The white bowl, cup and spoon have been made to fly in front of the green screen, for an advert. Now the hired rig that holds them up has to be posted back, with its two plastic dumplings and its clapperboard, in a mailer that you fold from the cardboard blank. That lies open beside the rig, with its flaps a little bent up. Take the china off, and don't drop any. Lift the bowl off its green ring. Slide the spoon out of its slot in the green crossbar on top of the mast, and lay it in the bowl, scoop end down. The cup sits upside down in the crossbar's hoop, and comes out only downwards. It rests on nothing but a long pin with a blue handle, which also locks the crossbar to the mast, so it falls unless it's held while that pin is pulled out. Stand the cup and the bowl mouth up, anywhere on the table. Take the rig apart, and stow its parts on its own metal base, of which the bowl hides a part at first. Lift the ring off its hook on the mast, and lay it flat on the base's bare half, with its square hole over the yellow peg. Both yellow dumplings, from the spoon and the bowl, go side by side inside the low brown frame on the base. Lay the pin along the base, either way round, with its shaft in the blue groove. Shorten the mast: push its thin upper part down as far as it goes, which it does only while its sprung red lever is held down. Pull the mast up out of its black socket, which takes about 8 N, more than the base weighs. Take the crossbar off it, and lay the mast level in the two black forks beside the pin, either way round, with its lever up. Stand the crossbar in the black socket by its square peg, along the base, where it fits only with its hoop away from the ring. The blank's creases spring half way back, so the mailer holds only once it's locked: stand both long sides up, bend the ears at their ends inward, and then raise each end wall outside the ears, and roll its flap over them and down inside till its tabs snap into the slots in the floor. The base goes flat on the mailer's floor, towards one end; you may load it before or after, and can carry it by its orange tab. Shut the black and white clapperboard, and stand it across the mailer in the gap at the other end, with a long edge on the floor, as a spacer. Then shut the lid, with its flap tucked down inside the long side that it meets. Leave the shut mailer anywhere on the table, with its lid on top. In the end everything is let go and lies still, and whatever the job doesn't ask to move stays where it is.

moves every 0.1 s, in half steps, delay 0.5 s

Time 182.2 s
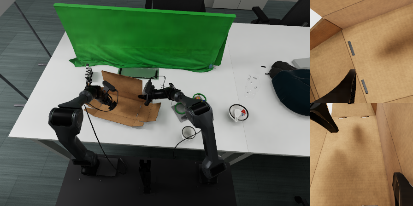C558 R485717392417551523528501596003 L436722384506595531576515437099

R508508497 L463482489504548522500
R508508497 L463482489506548522500
R506508500 L465484490506548522500
R504506500 L468484494503546520500
R504506500 L472482504503544518500
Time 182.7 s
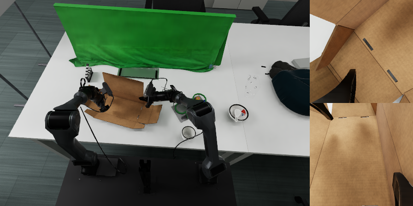C558 R487717389417551524528501596003 L428720383503594533549527417099

R502504500 L477482512501544516500
R502504498 L487478537497540512500
R502504498 L494480553493534509500
R502504500 L499488546492524505500
R500504500 L502492536490516501500
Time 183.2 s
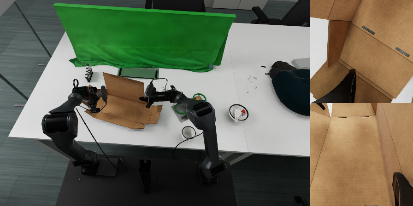C558 R487717389418551524529500596003 L421718381501594534515534407099

L504494530490512501500
L506494530492510501500
L506494524494508500500
L505496520494508500500
L505494518494508500500
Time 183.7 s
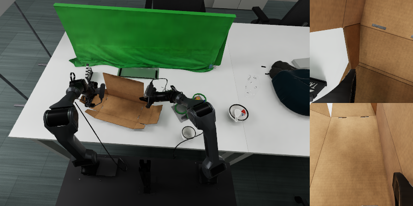C558 R487717389418551525529500596003 L419715390502595532492532406099

L507494518494508500500
L507494516494508500500
L507496514496508500500
L507496508496506500500
L506496504
